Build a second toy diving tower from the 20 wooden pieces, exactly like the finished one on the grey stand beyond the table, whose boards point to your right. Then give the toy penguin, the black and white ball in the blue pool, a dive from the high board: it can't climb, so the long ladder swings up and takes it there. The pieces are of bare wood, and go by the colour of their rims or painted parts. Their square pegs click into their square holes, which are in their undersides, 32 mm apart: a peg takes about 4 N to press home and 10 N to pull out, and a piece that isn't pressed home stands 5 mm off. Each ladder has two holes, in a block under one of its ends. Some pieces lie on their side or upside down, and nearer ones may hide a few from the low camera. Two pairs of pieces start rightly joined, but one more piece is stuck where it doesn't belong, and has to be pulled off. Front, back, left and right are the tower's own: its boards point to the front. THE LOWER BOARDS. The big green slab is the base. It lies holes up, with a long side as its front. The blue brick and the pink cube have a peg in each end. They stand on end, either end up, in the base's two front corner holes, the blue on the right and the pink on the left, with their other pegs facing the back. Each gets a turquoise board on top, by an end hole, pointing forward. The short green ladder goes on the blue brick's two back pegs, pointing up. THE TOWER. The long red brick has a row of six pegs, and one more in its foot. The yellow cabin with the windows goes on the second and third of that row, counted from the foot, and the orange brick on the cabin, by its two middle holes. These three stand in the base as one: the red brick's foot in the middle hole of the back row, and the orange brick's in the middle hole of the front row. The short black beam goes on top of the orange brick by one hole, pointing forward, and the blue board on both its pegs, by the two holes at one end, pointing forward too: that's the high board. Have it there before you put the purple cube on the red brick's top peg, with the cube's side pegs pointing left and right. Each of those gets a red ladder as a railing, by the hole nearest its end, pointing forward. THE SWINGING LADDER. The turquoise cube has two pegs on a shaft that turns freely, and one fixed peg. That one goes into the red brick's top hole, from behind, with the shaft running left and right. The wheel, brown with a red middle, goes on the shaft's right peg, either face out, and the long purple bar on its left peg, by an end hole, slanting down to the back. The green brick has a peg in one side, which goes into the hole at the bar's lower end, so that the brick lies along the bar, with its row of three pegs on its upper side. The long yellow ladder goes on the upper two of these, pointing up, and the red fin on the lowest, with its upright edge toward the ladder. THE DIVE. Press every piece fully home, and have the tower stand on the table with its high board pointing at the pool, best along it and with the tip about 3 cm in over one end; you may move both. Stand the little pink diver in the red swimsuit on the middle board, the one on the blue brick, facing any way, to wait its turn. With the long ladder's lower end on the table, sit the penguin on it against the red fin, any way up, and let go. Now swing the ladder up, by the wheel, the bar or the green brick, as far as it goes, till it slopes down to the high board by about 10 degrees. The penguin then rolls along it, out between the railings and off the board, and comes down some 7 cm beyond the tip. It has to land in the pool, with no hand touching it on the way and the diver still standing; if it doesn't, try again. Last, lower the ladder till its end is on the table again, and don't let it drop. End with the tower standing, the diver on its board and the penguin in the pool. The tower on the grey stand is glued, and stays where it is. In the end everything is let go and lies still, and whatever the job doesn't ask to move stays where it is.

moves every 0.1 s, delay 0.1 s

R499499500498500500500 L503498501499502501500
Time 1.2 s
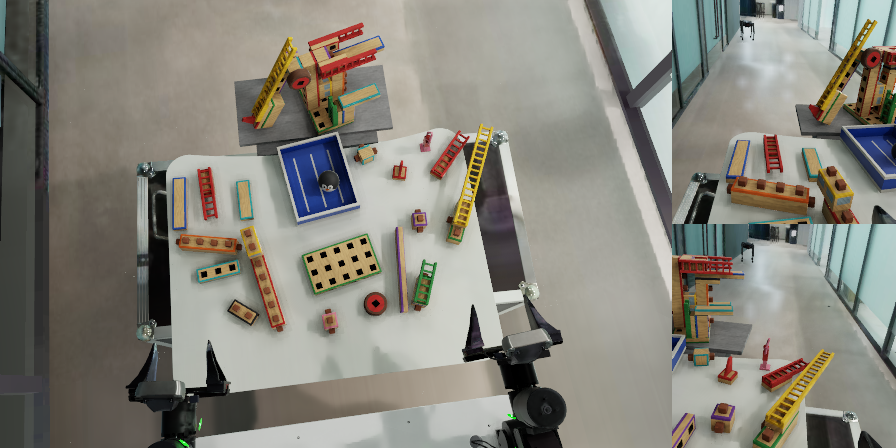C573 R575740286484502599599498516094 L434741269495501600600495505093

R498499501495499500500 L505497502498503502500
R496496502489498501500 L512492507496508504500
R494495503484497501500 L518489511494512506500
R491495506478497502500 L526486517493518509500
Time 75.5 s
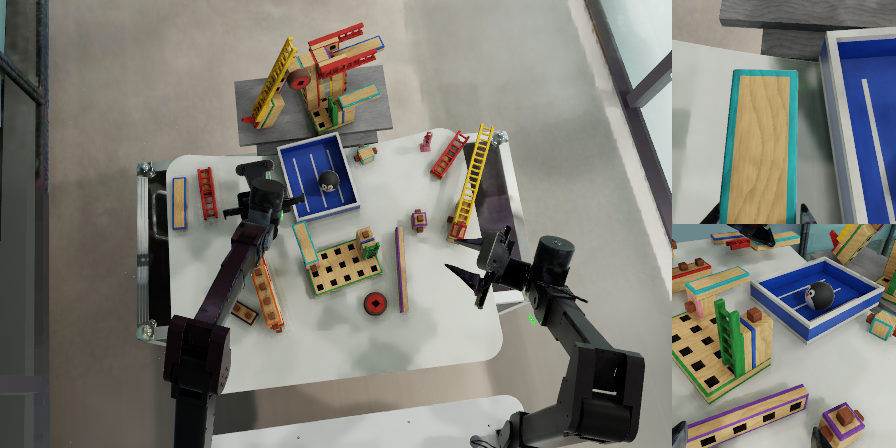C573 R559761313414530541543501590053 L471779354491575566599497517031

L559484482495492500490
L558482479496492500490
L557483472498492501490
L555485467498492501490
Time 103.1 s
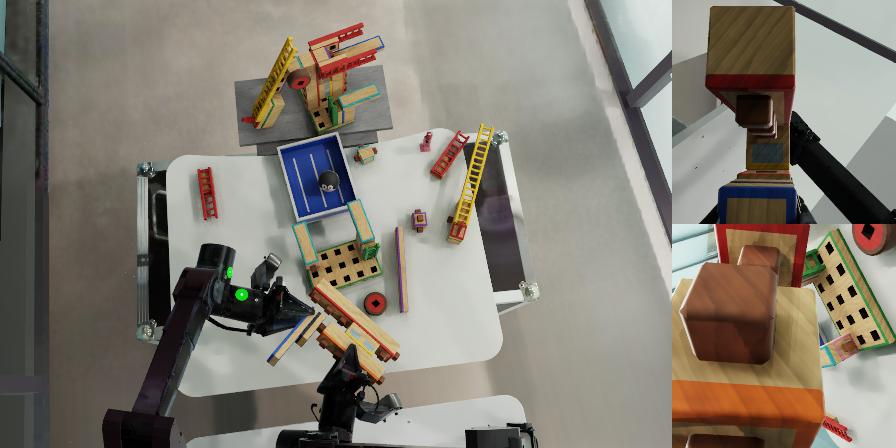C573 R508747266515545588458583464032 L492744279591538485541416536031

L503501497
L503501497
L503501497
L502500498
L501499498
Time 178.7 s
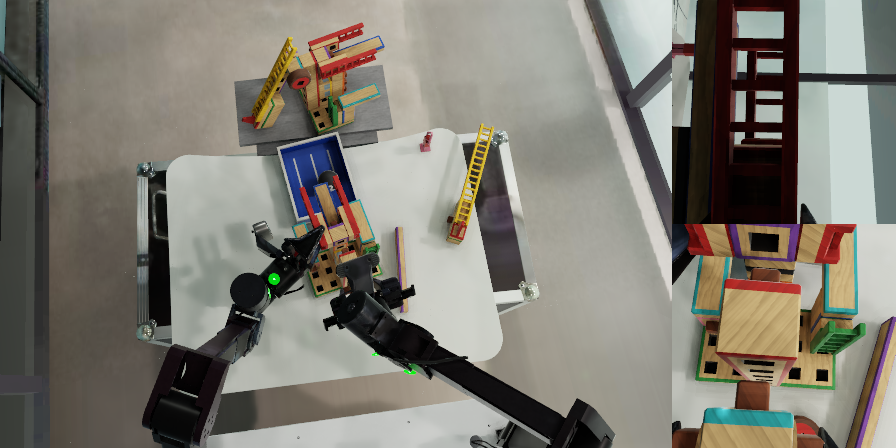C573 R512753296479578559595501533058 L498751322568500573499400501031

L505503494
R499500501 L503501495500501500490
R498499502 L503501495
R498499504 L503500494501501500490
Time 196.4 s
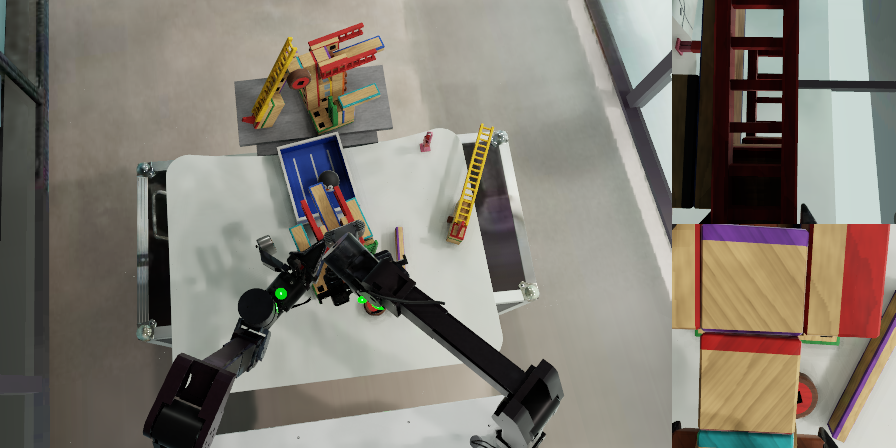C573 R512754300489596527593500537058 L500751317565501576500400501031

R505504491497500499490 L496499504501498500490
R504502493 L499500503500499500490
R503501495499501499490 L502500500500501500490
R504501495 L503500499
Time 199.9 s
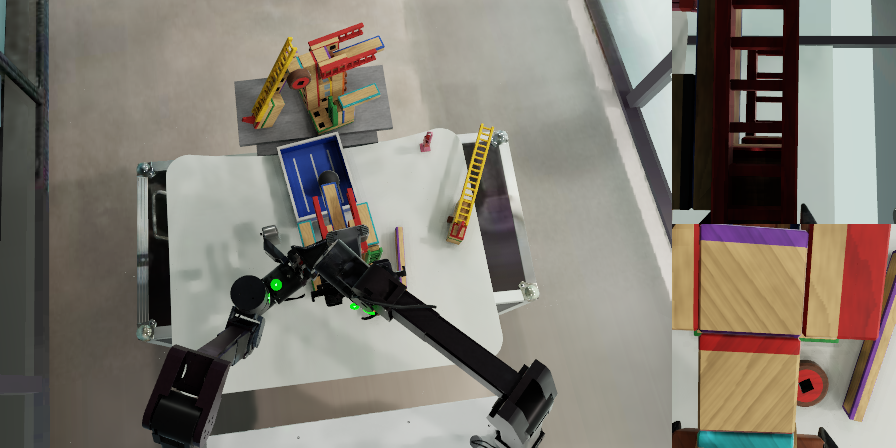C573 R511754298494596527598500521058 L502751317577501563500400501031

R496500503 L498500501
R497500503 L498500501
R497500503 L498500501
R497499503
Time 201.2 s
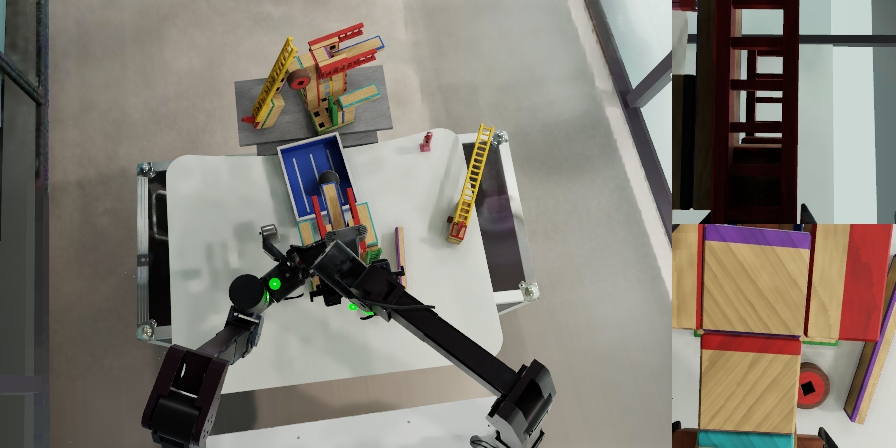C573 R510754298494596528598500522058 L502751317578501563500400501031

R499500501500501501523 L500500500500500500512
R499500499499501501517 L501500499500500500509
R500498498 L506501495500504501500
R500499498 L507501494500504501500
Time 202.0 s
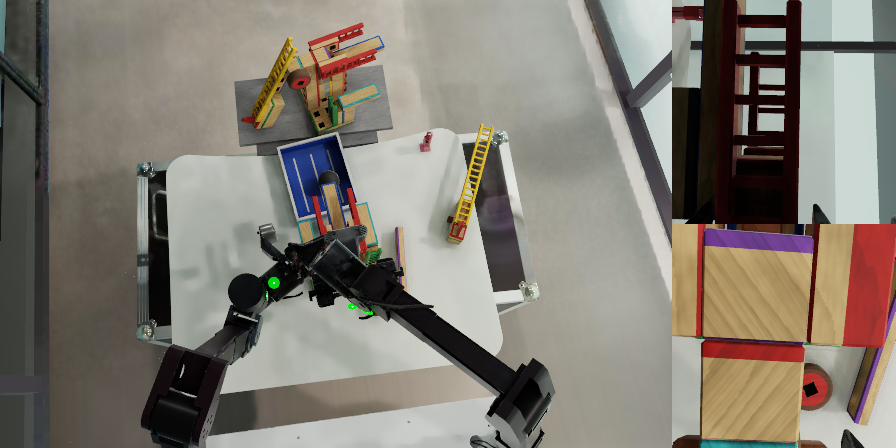C573 R510754298494596528598500521079 L500752317576502564501400502041

R504473491 L481499483
R505461488 L472497477
R527462494503501499500 L483492460
R550470502504503499500 L499490445
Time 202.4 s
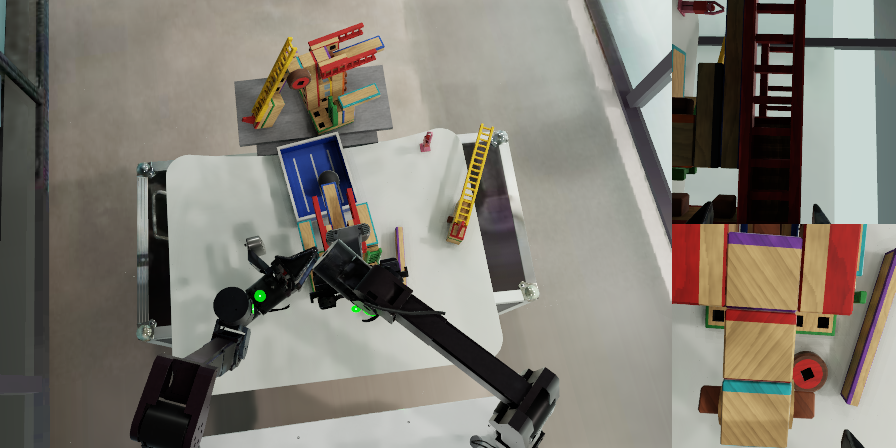C573 R512742295492595529598502521079 L492752308576502565501400502041

R564481517507506499460 L508494446501502499500
R563488526510506500460 L506500456
R538508537513505502474 L501504472
R516523545516505503493 L500502482
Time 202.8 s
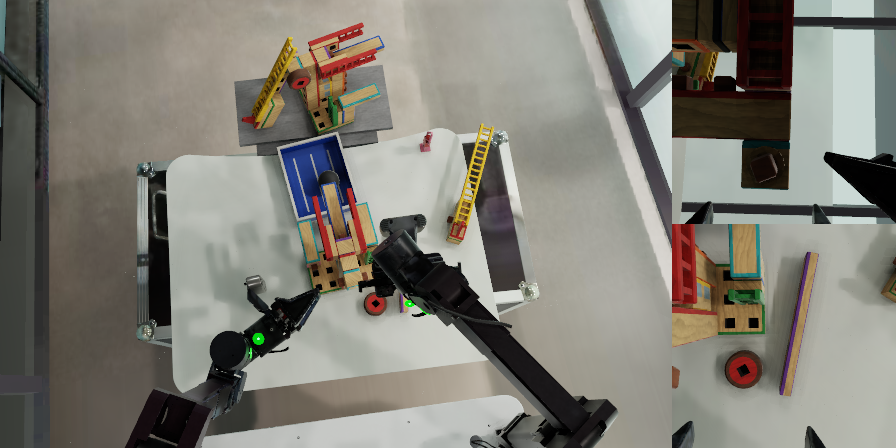C573 R536738303495592538599500511041 L496751289579502561501400502041

R498543524512504503500 L498500493
R492552501508504502500 L499499498
R493555480505503502500 L499499501
R496551475505504503500
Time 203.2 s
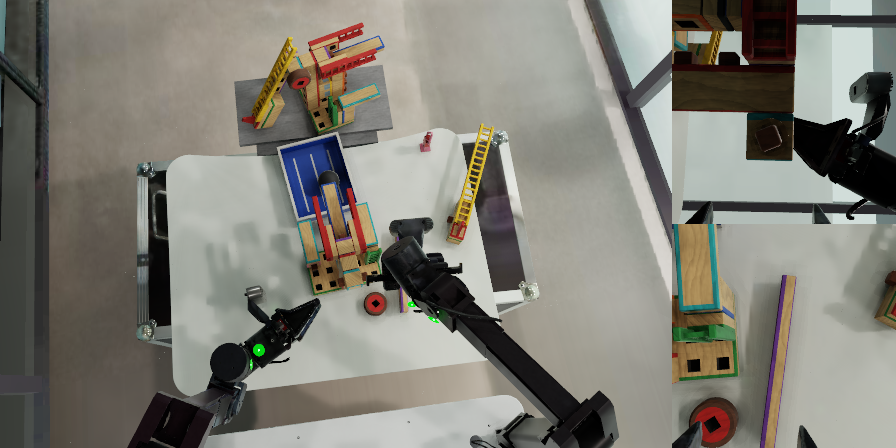C573 R536760303497589545600500507041 L496751287579501562500400501041

R503548471505505503500
R507547469504505502500
R509541474504504502500
R509534482504503502500
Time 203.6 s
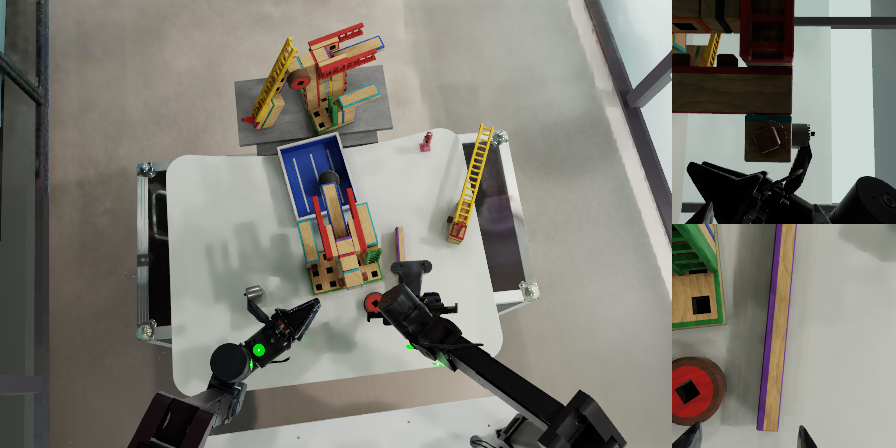C573 R539779290498589546600500503041 L495751287578500562500400501041

R504522497504502502500
R500513507503501501500
R498506509503501501500
R500502505
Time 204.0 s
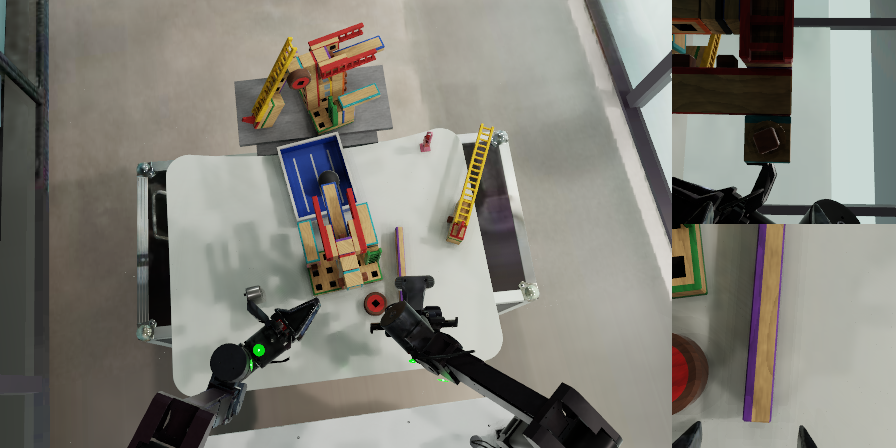C573 R540785289497587549600502502041 L495751287578500563500400501041

R501500502
hold
hold
hold
hold
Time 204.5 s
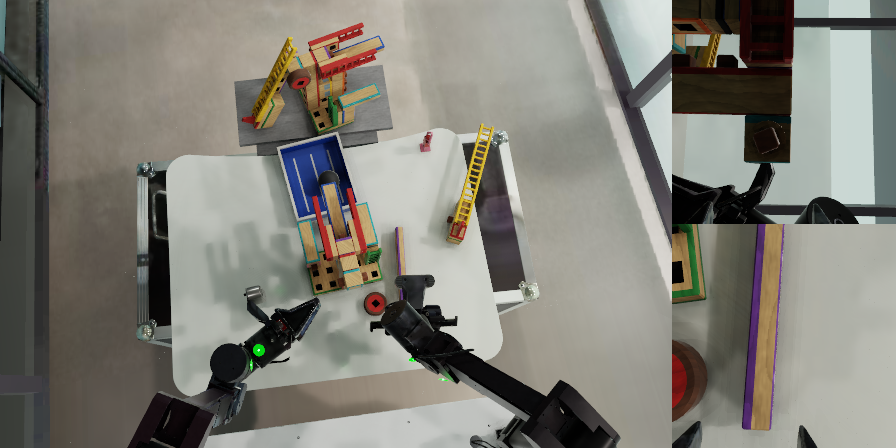C573 R540785289497587549600502501041 L495751287578500563500400501041

hold
hold
hold
R500510507 L499499501499498501500
R500520513 L498498503498496501500
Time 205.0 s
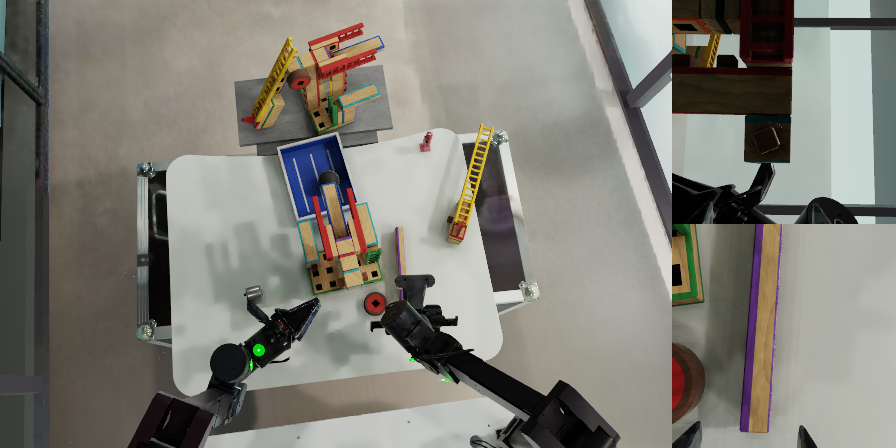C573 R540786290498587550600502501041 L495751287578501563500400501041

R499526515 L493497506496491503500
R496525515 L489497509494487504500
R495519512 L482500509491482507500
R495513510 L477504507489478510500
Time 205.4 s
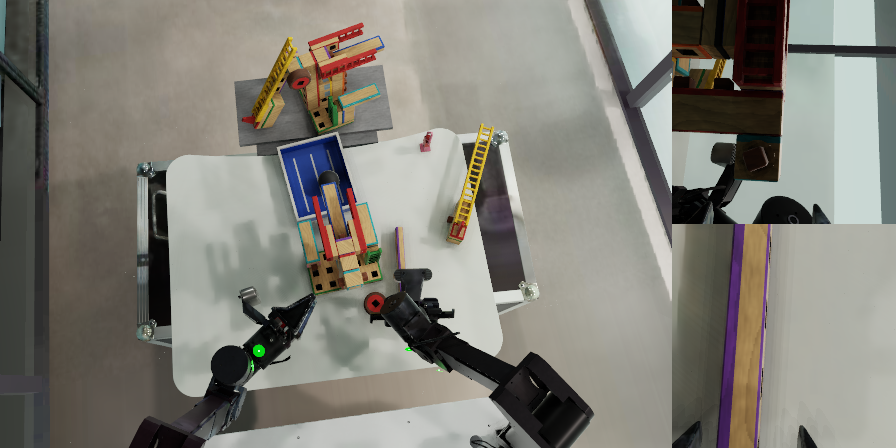C573 R541796295500587550600500501041 L492748290567507574503400507041

R495506506 L469510502488476514500
R496502502 L463515497488475516500
R496500499500499501460 L455521489487474520513
R496499499500499501460 L450524484487474522513
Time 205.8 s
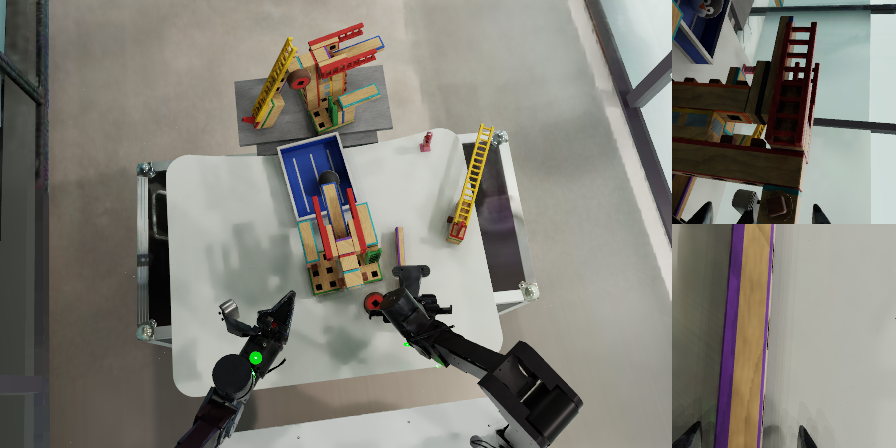C573 R540797297499586550600501501027 L479750289539526588516404521047

R497499499499499501474 L462524494490481518508
R498500499499500501485 L477522506493488512500
R498494499499500501485 L492513511497495506500
R498487499499500501485 L498504511500498503500
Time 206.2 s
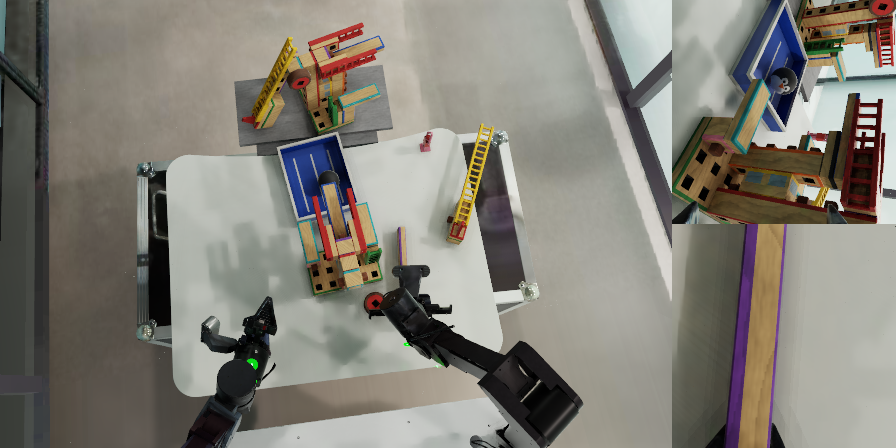C573 R540797297499586550600501501016 L470758288518540590527410535054

R498470501 L500498507
R498458502500500502490 L499497504
R499443508502499503490 L499497502
R500436512503498503490 L500497502
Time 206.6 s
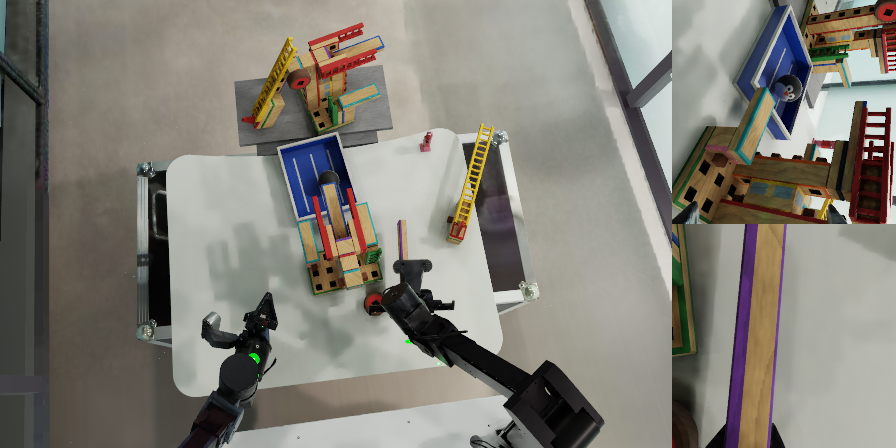C573 R539782299496585552600503502016 L470758289517539590527410534054

R503430512504497503490 L500497502
R504430508505497503490 L499497502
R505430501505496503490
R504430496505496504490
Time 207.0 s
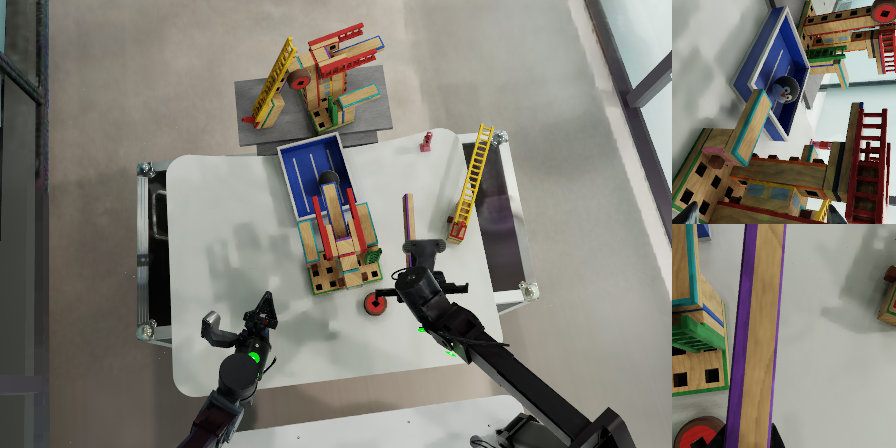C573 R540755304491580559600508504016 L469758290517539591527410534054

R493432489506495505490
R482434484506494506490
R459456479504492507490
R443476479502492507490
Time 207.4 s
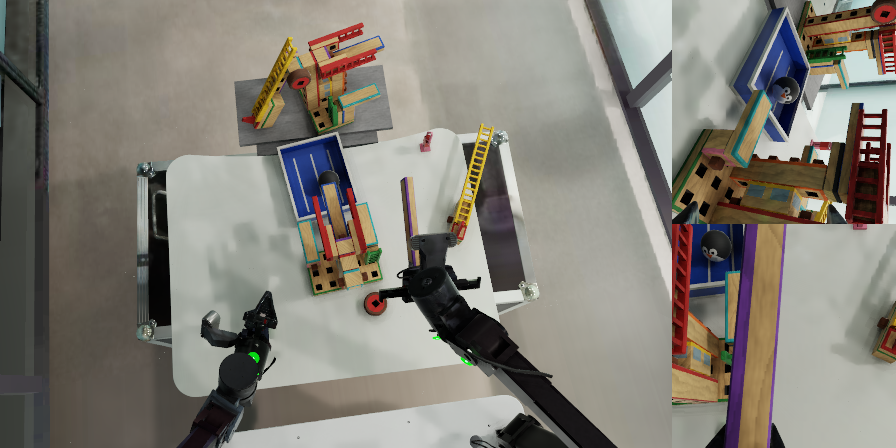C573 R533730300481573565598514513016 L469758290517539591528410534054

R435503476498490506490
R436516476495490506490
R440527475492487506490
R442533473490484506490
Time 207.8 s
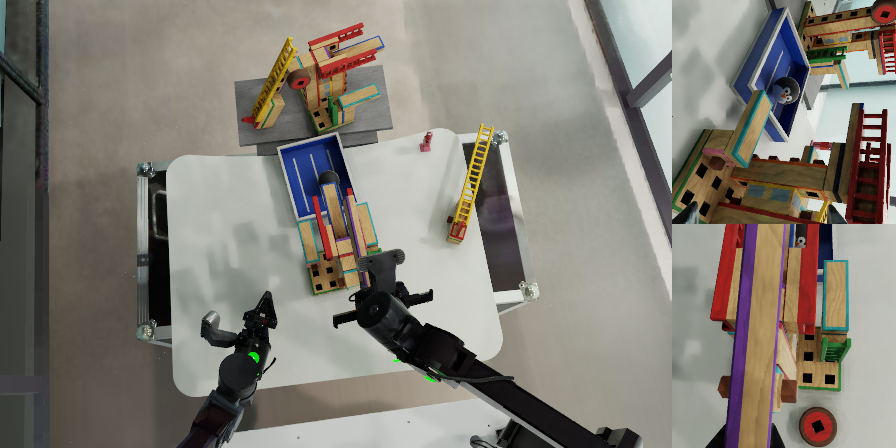C573 R510737291469576557594519527016 L469758290517539591528410534054

R450542470485479505490
R457550467482475505490
R471545470481473506490
R480536473482474508490
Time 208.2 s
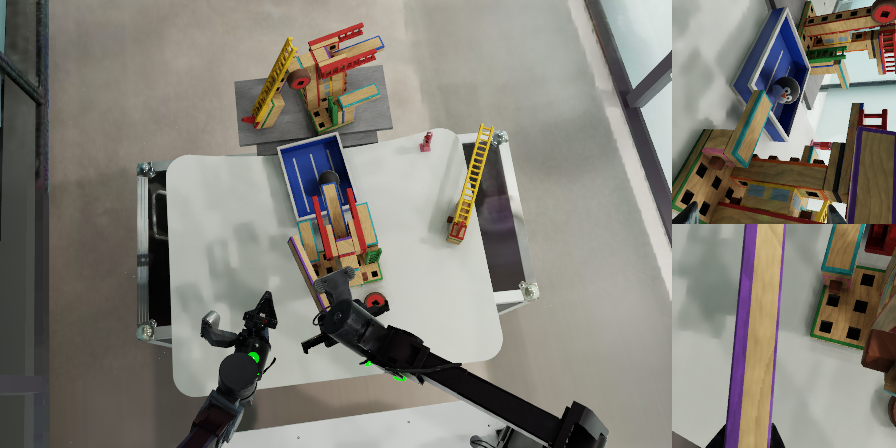C573 R495756279453584528583531546016 L469758290517539591528410534054

R488519483488481508490
R492509488492486507490
R494500493496492505490
R495498495498496504490
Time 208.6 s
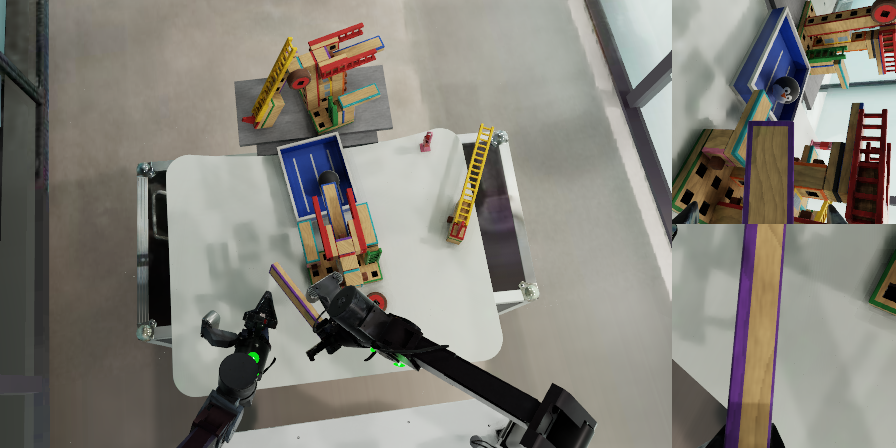C573 R494762275445583510573542554016 L469758290517539591528410534054

R496498497499498502490
R496497498
R496496498499498502490
R496496497
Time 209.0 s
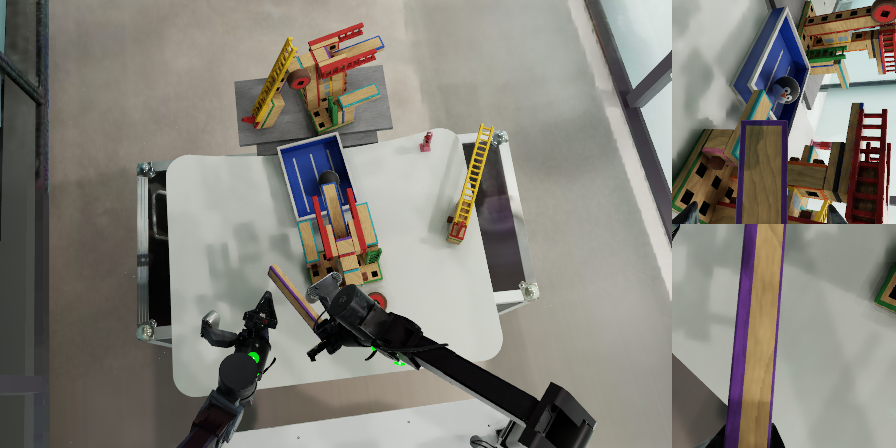C573 R494762275445583509572542555016 L469758290517539591528410534054

R498497498
R498498499
R499498500
R499499500
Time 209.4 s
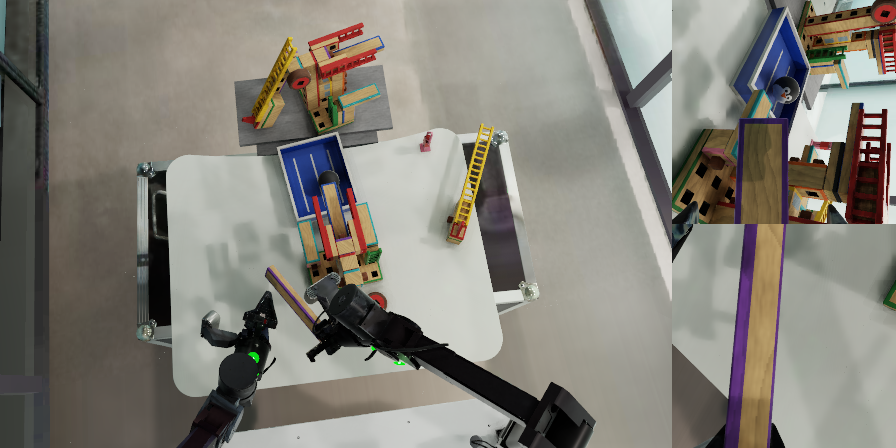C573 R493762275444582508571543555016 L469758290517539591528410534054

hold
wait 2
L499502497498499498500
L499503494497498497500
L497510493493496494500
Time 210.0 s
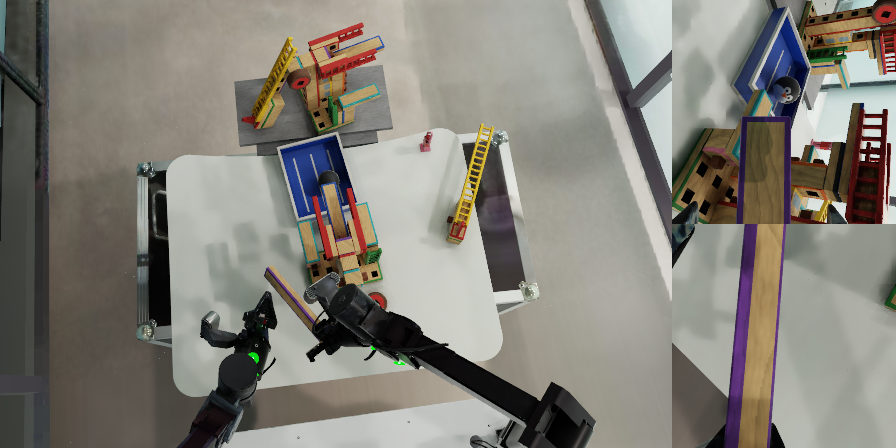C573 R493761275444582508571543555016 L469758289517540590526410535054

L495517492490494492500
L496515497493496494500
L499508502497498497500
L501504503
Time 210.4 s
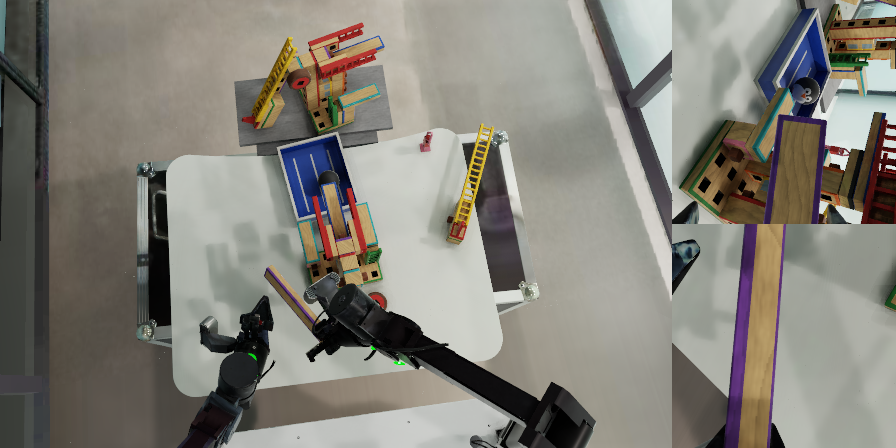C573 R493761275444582508571543555016 L468762288515547587519412544054

L501500502
L501498502
hold
hold
hold
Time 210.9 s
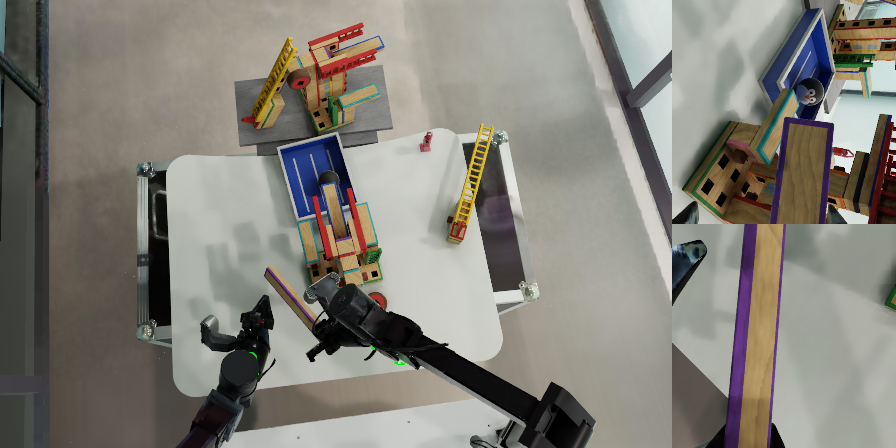C573 R493761275444582508571543555016 L468762288515547587519412544054

L501496499502501501500
L501492498503502503500
L501488499506503505500
L502487501508503507500
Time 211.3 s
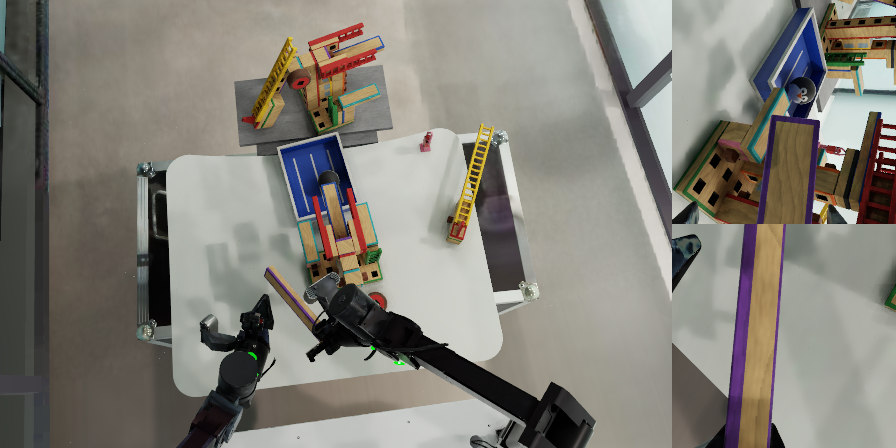C573 R493761275444582508571543555016 L469759288516543589521411540054

L501493504506502506500
L500498505503501504500
L499502503
hold
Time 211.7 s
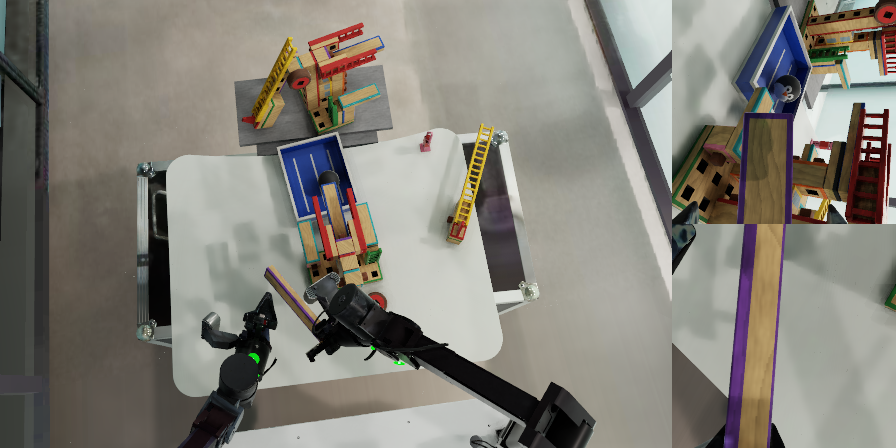C573 R493761275444582508571543555016 L470758289517540590526410535054

hold
hold
hold
L501504511
L502509521
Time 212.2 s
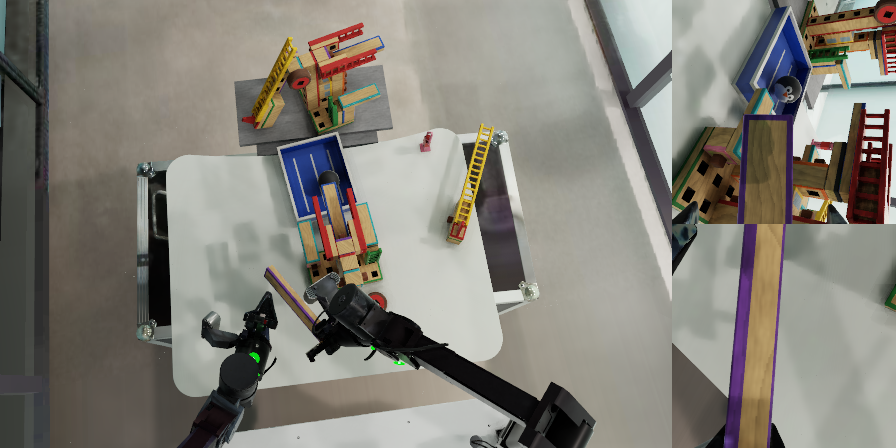C573 R493761275444582508571543555016 L470759291516540590527410535054

L504510526
L506509527
L505506522
L503504515
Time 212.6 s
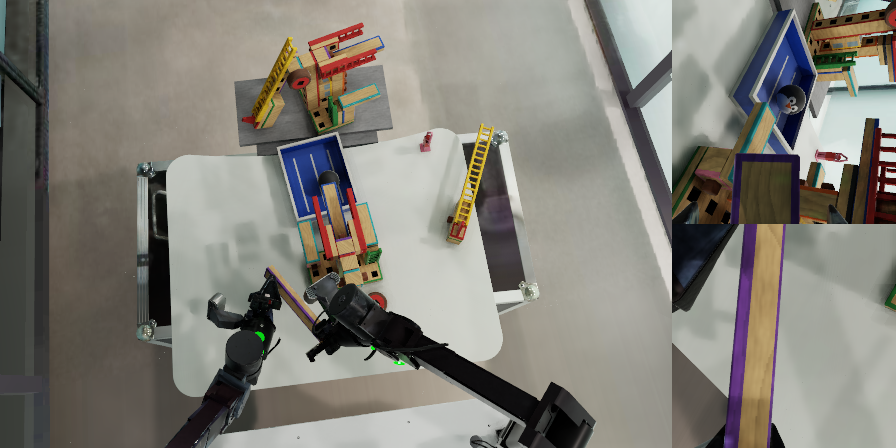C573 R493761275444582508571543555016 L471763301516540590527410535054

L502501507
L501501502
L501500499500500500461
L501500498500500500461
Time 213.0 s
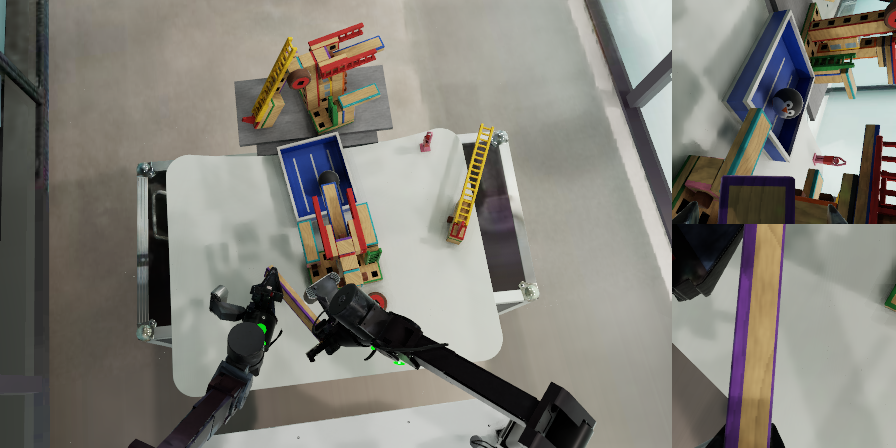C573 R493761275444582508571543555016 L471763302516540590527410535042

L500500498500500500474
L500500499500500500485
L500500499500500500485
L500500499500500500485
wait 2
R500500500500500500523
R501500500500500500523
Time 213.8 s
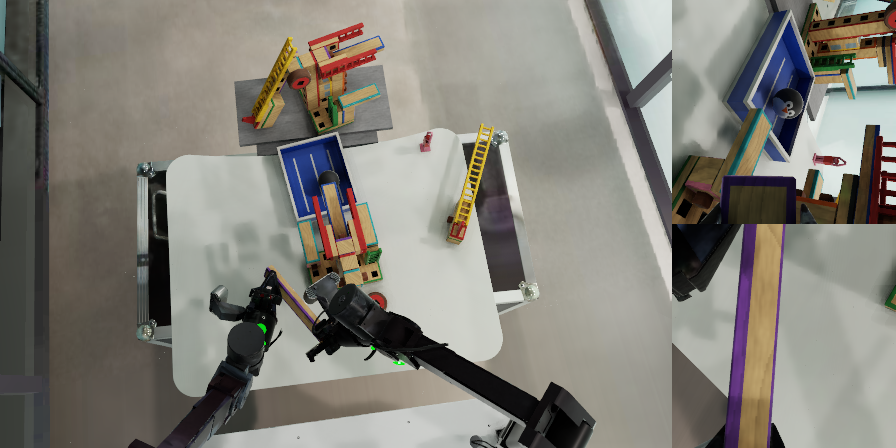C573 R493761275444582508571543555019 L471763302516540590527410535031

R501500500500500500518
hold
hold
hold
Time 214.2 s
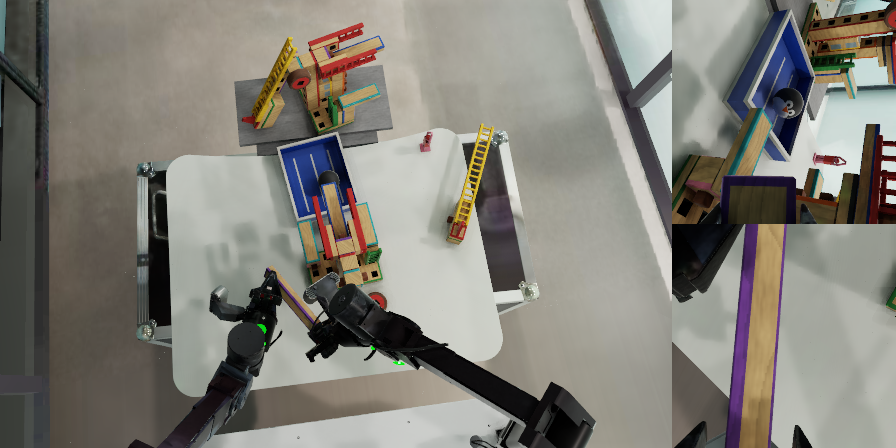C573 R493761275443582508571544555037 L471763302516540590527410535031

hold
R504495500
R508489499
R515475500501500500500
R521463503503500500500
R527449514509501500500 L500494500
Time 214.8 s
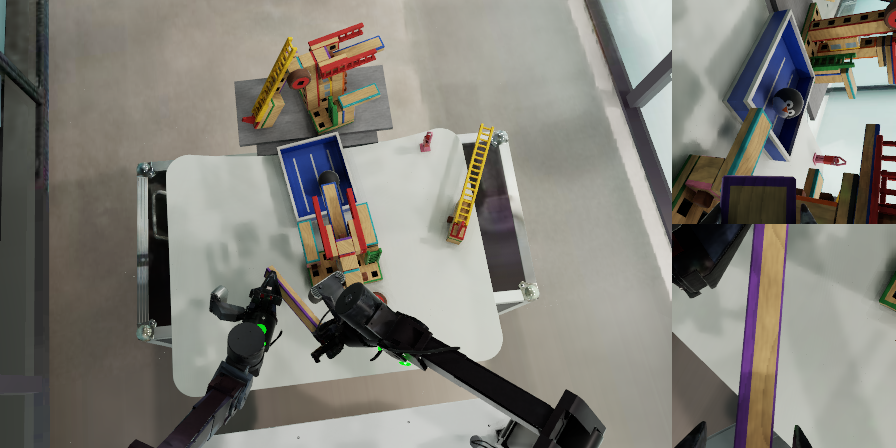C573 R497753275442581510571543556037 L471763302516540590527410535031

R530443522513501500500 L500487501
R547462523517502496500 L508475500500503495490
R561483518519503493500 L515466498500506490490
R560523511516502489500 L540474488497519473490
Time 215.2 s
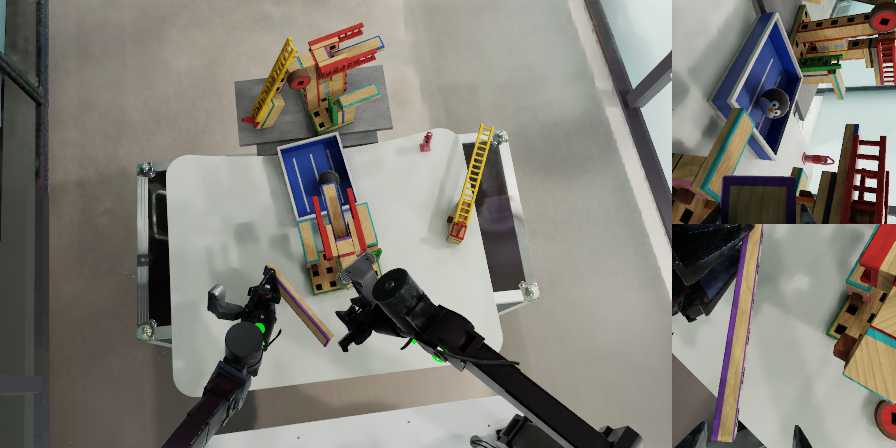C573 R513736283443578527573531561037 L473754302519537591523408533031

R549549509513501488500 L561486478495530459490
R531567509510500489539 L564497477493529463490
R518569511510500491539 L557497482494522473490
R509569509510500493525 L539495493498511485490
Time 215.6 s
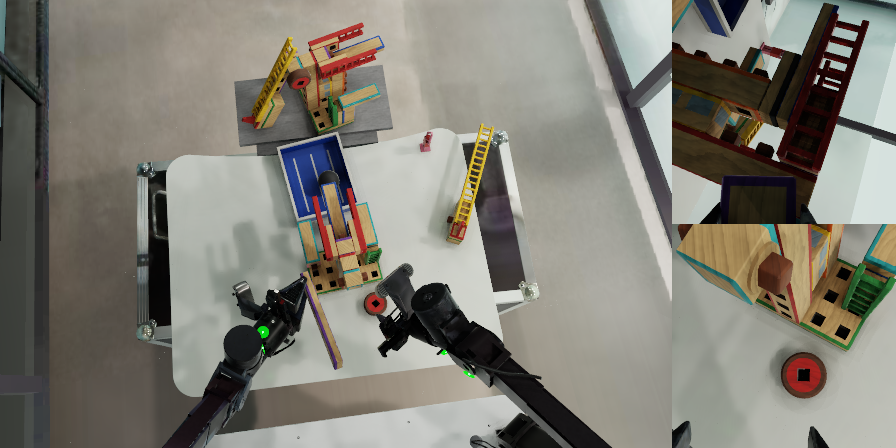C573 R528759285455582537576513563069 L494753295559528576495408538031

R507570505510500493507 L526495500500505493490
R502557505508499495500 L512494503501501497490
R499544508507500497500 L505497502
R495525511506500499500 L501499502
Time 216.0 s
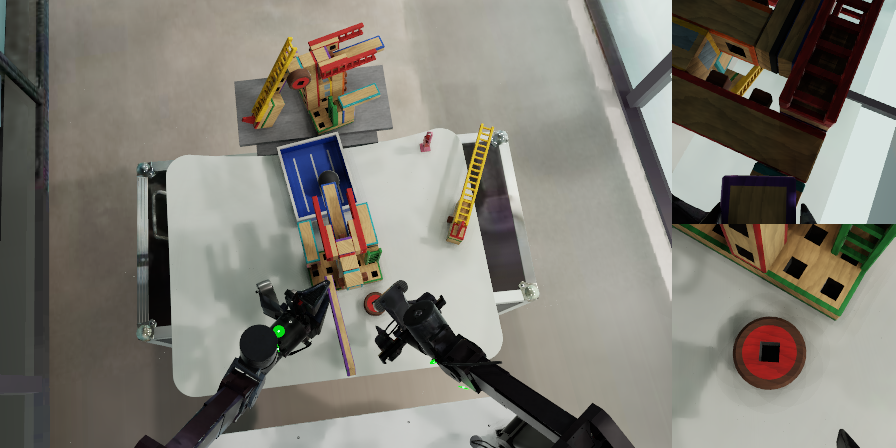C573 R530783285461582542576503565075 L500752295564524573491408538031

R494514510504500500500 L501499502
R496504507 L501498501
R499501504 L501498501
R500500502 L501498501
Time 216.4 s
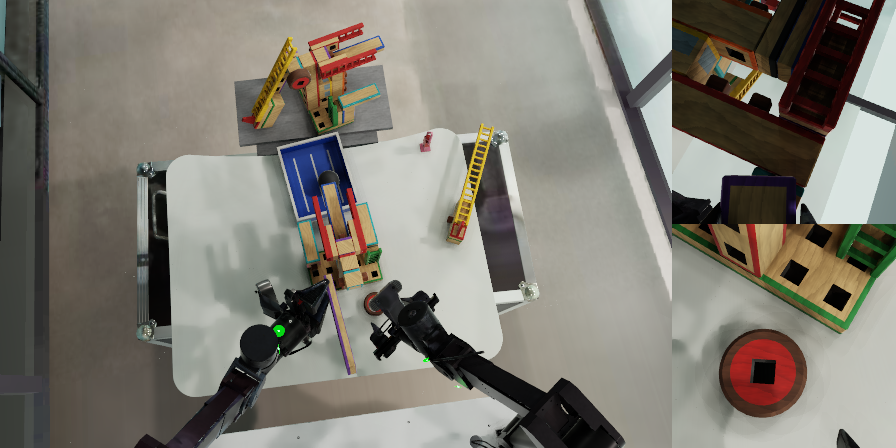C573 R528787287460581544576502565075 L500752295563524573491408538031

hold
R501501502
R501501502
hold
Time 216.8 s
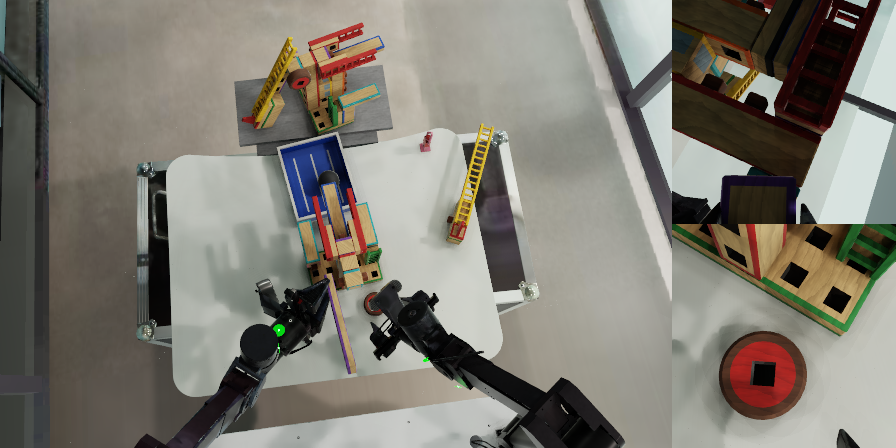C573 R528787287460581544576502565075 L500751295564524573491408538031

hold
hold
hold
R496509505
R492518510
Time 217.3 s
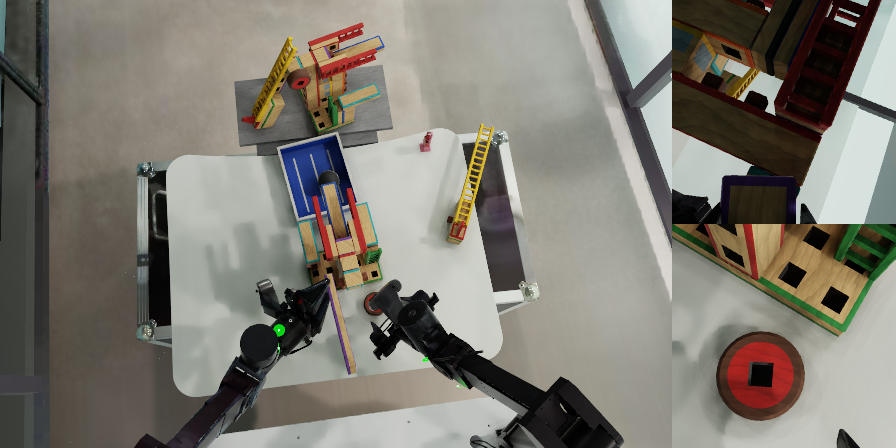C573 R528788288461581544576501565075 L500751295564524573491408538031

R489523513
R487523515
R489517512
R492511508
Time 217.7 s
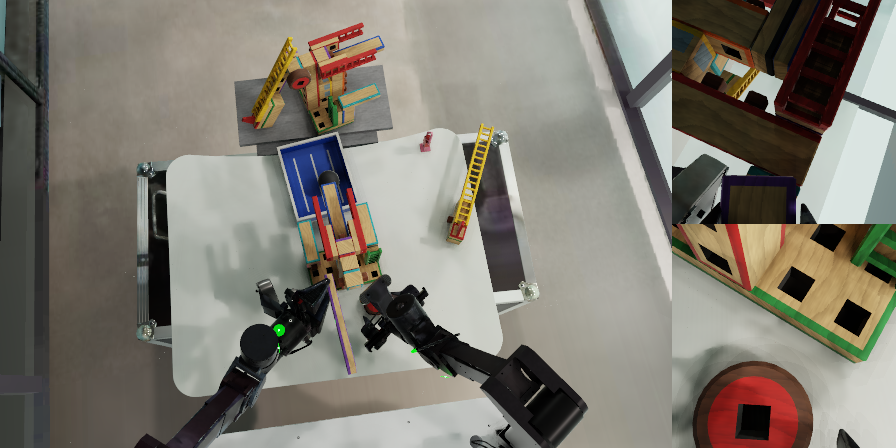C573 R524797292462581544576501565075 L500751295564524573491408538031

R496505504
R498501501
R500499500500499500460
R500499499500500500460
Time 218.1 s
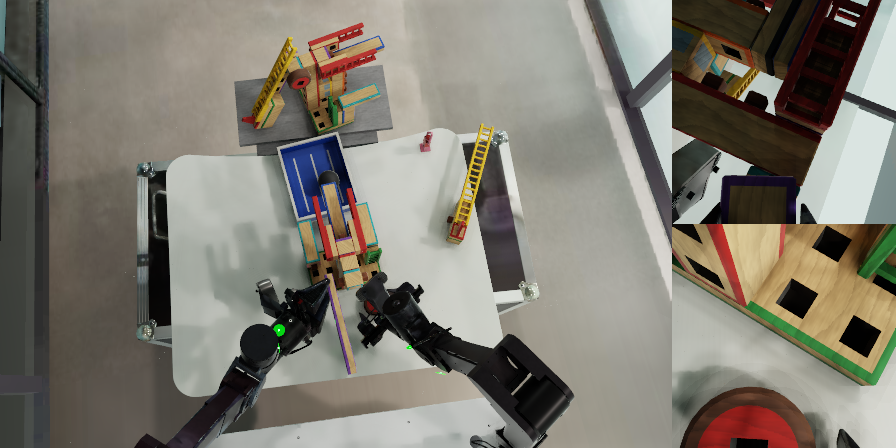C573 R523798293461581544576501565062 L500751295564524573491408538031

R500500499499500500474
R501500499499500500485
R501494499499500500485
R501488498499500500485
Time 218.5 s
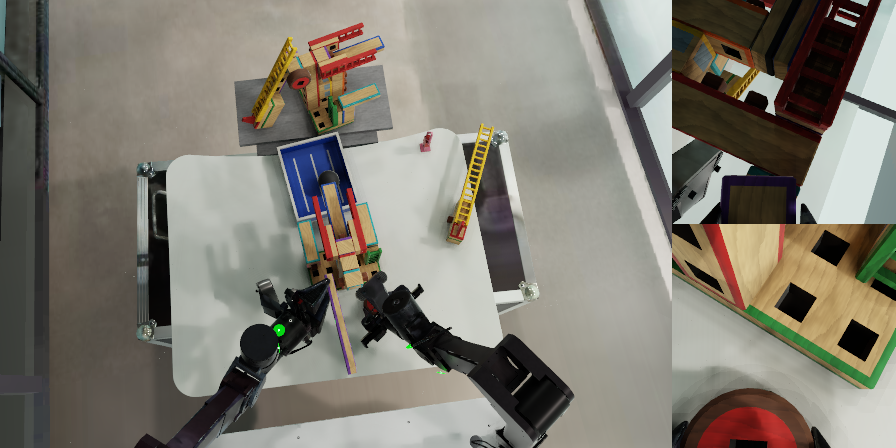C573 R523798293461581544576500565051 L500751295564524573491408538031

R503474496498503504490
R505465494496506508490
R510466488487516523490
R515473482478525536490
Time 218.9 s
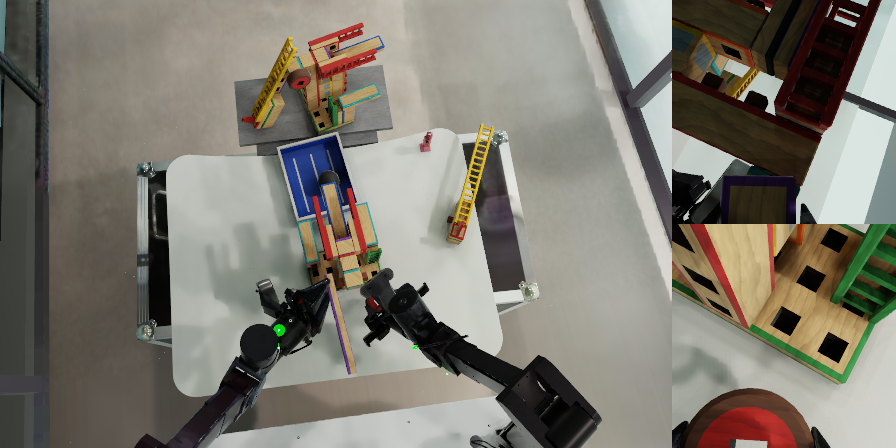C573 R525785292455577545580512559051 L500751295564524573491408538031

R507472496473528544490
R495465515473527547490
R490456532472523549490
R490452539470519550490
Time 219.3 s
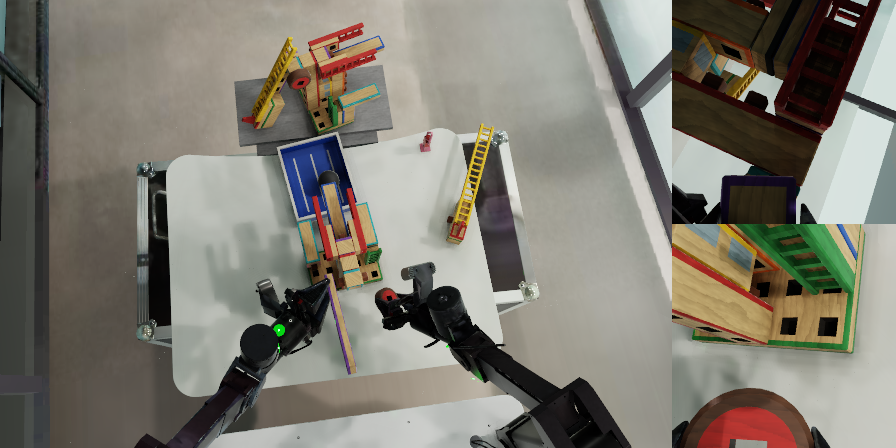C573 R527775296433560543571569515051 L500751295564524573491408538031

R494447527467513549490
R498445512465508549490
R494454495469502539490
R489463487475498529490
